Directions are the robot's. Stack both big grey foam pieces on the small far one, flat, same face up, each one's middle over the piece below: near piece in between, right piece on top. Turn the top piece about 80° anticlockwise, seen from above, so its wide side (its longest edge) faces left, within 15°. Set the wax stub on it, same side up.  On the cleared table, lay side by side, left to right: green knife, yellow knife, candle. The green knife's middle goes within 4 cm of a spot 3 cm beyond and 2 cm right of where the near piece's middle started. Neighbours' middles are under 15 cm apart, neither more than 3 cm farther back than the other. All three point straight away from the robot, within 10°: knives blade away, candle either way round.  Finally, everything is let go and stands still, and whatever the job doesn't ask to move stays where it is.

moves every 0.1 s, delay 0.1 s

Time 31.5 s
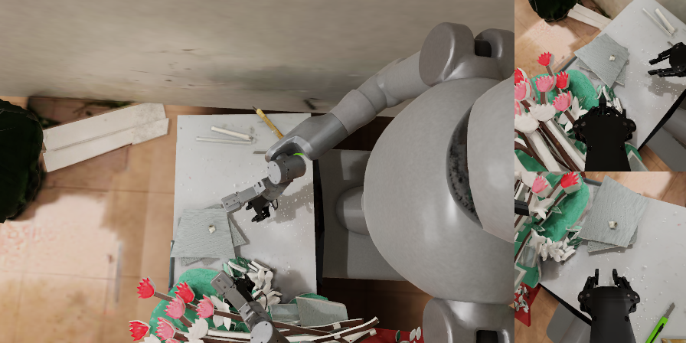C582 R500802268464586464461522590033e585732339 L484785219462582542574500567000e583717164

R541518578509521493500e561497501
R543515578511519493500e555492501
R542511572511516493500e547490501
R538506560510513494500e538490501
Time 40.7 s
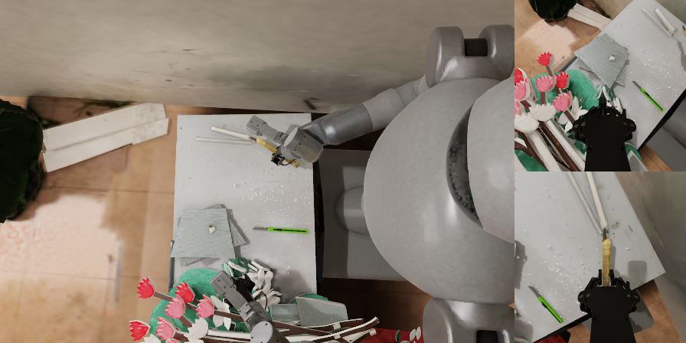C582 R519809310478597512551501586018e605733334 L484785219462582542574500567000e583717164

R506501437499478501490
R506504437499478500490e489503482
R505509440500479500490e485503481
R506513438499479500490
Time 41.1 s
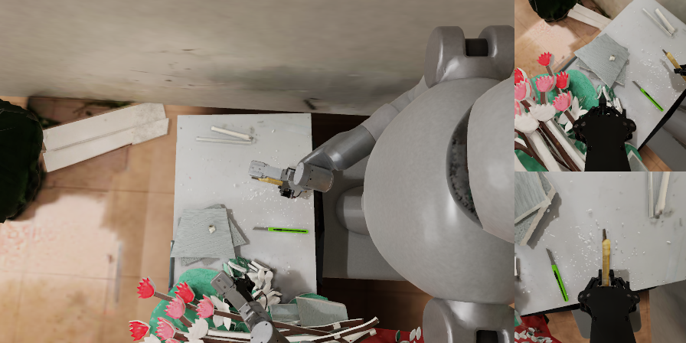C582 R523811285475597505522501598018e602733329 L484785219462582542574500567000e583717164

R502517456500487501490
R500519471500495501490
R499516487
R498510495
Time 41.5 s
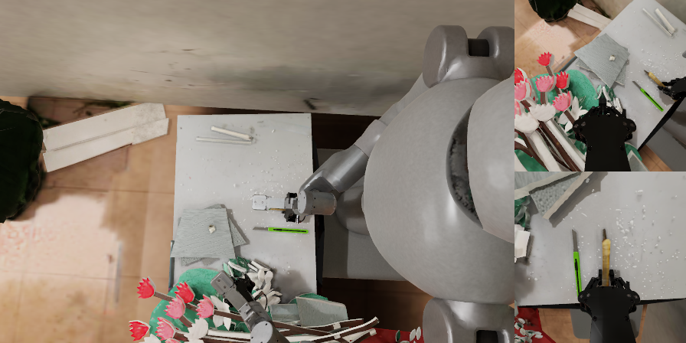C582 R525819269475597500506502600018e596734323 L484785219462582542574500567000e583717164

R497504500
R498500499e494500504
Re495500504
hold
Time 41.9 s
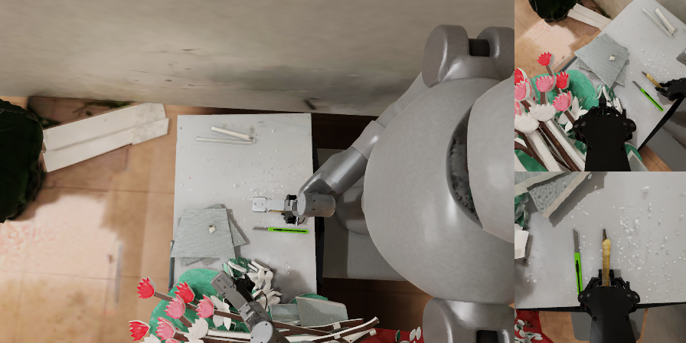C582 R524820268475597500506502600018e594734323 L484785219462582542574500567000e583717164

hold
hold
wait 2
R499499501500500500516
R499497501500500500516
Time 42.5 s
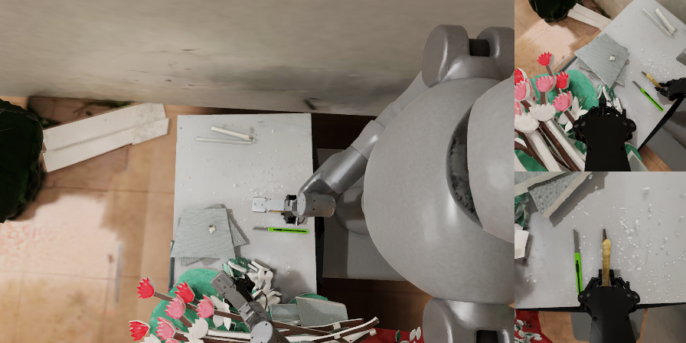C582 R524820269475597500506502600020e594734324 L484785219462582542574500567000e583717164

R499489500500500500513
R500482499
R494478508
R487476519499501500500e499500515
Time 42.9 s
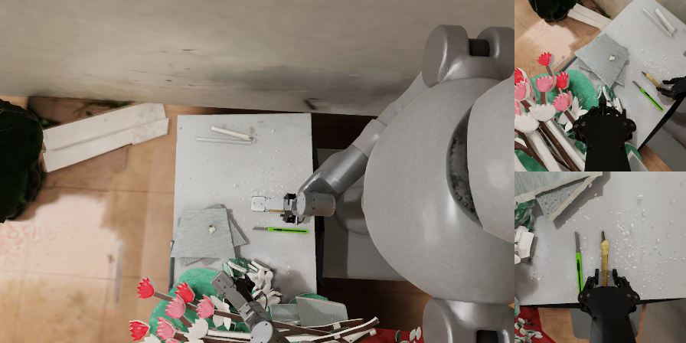C582 R523815270475597500506501600033e594734325 L484785219462582542574500567000e583717164

R476478535500504501500e495500520
R467481545500505502500
R464486550500506502500
R464489551501505501500
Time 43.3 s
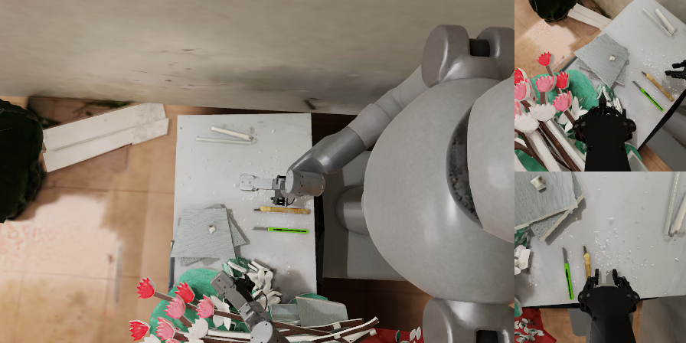C582 R514808284475597501511501599033e592734332 L484785219462582542574500567000e583717164

R464492550501505501500
R463493550500506502500
R464495551500506501500
R464496552500505501500
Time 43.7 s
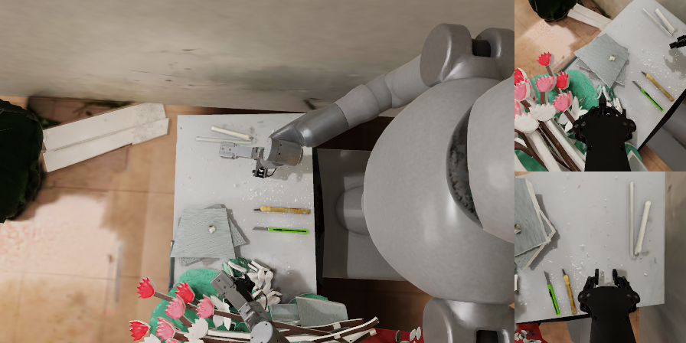C582 R500806305474596504518501598033e586732340 L484785219462582542574500567000e583717164

R464498552501505501500
R464500552501506501500
R472503539500505501500
R479505529500503501500
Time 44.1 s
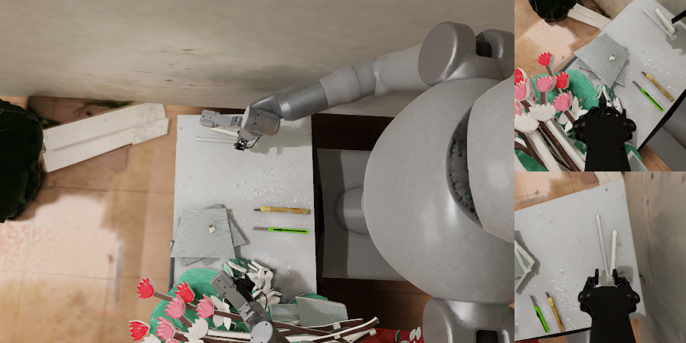C582 R487806325474596506525501597033e578729346 L484785219462582542574500567000e583717164

R490504514
R496500505
R499499498
R499499498
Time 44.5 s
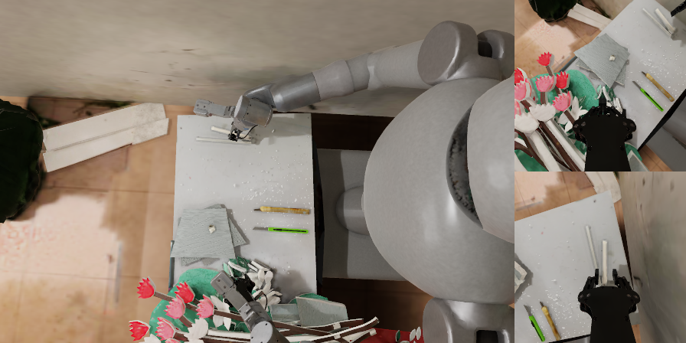C582 R483807331473596507527501596033e574728349 L484785219462582542574500567000e583717164

R499499498
R499499498
R500499498
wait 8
R497508501
R493516502
R494517502501499500500
R495515501
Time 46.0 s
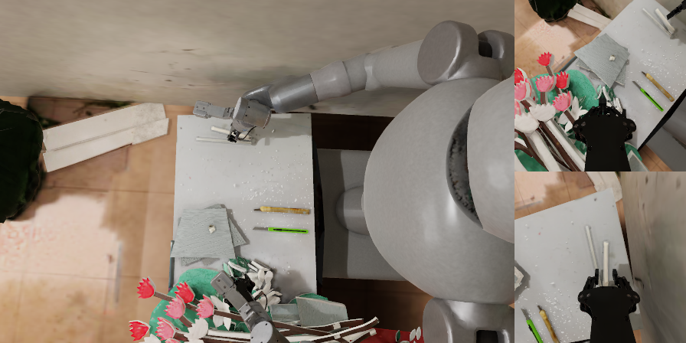C582 R482812331473596506526501596033e573727348 L484785219462582542574500567000e583717164

R498515501
R498516501
R498511501500500500473
R498505501500500500473
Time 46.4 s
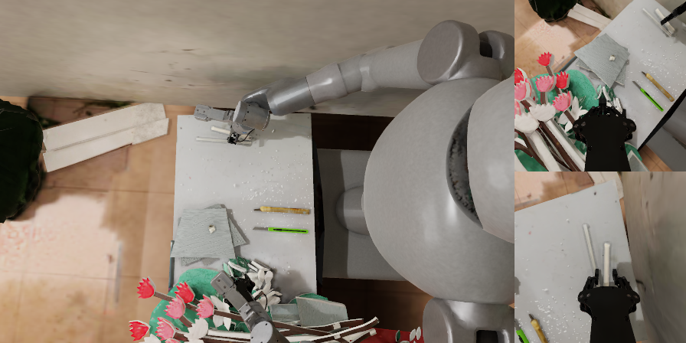C582 R482818331473596506526501597023e570727347 L484785219462582542574500567000e583717164

R498502502501500500483
R499502501501500500494
R500501501500500500494
R500501501500500500494
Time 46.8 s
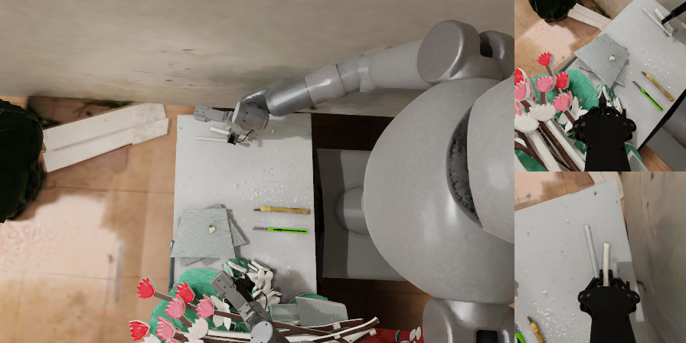C582 R481819331473596506526501597012e571727347 L484785219462582542574500567000e583717164

R505489496
R509477492
R523473474500497500490
R537476460500494500490
R546487448498493500490
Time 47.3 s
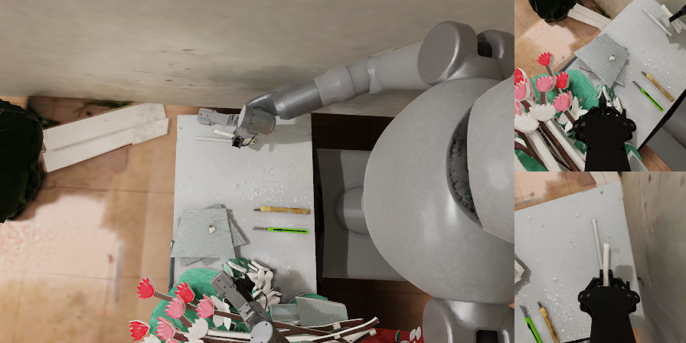C582 R487810324473596507524499597013e577729346 L484785219462582542574500567000e583717164

R547494448499493500490
R549501448499493499490
R548504447499493500490
R548511449500493500490
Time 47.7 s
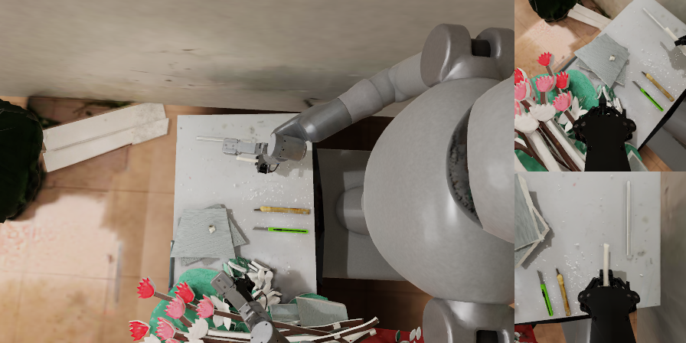C582 R506807303472596504514500599013e590732342 L484785219462582542574500567000e583717164

R548516449499493499490
R536522462499495499490
R524526475
R511520490e502501491
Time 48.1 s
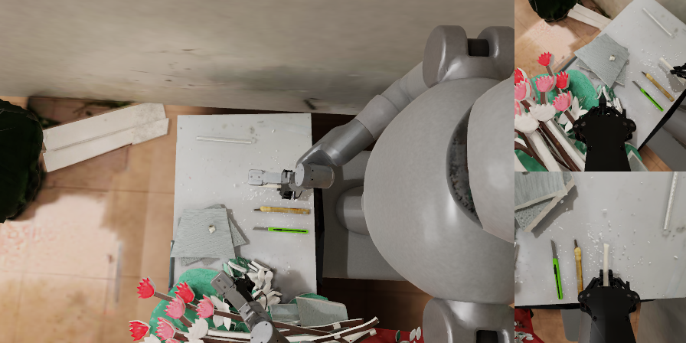C582 R522815285472596501507501600013e598733337 L484785219462582542574500567000e583717164

R504513497
R500507501
R499502502
hold
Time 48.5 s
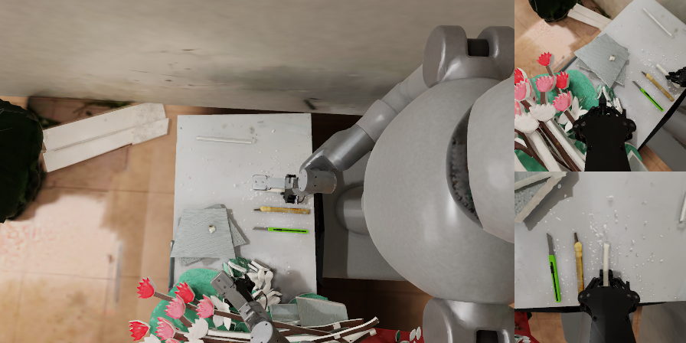C582 R524819284472596501506501600013e598733335 L484785219462582542574500567000e583717164

hold
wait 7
R500499500500500500517
R500497500500500500517
R500490500500500500514
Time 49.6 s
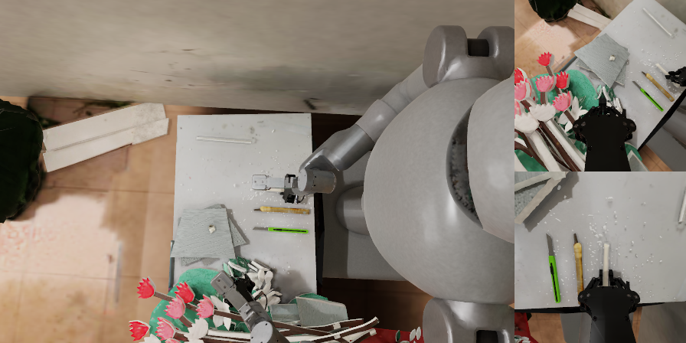C582 R523818284472596501506501600025e598733335 L484785219462582542574500567000e583717164

R501483499
R503475499500498502500
R503469500500497506500
R507462503500495510511
